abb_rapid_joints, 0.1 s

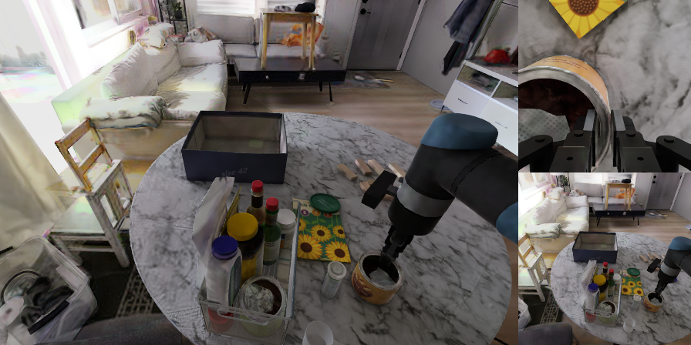R joints -201 -86 134 -138 -90 -30, 412 -18 69, 0 0 -100, 16 -99 0, 10. Camera 349 394 518, 60 -51 -62, -63 -78 3
MoveAbsJ [-201.4,-86.3,134.1,-137.7,-90.0,-30.5], vmax, fine, tool0;
g_MoveTo 9.6;

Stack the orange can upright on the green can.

MoveAbsJ [-201.4,-86.6,134.0,-137.6,-90.0,-30.5], vmax, fine, tool0;
g_MoveTo 0.1;
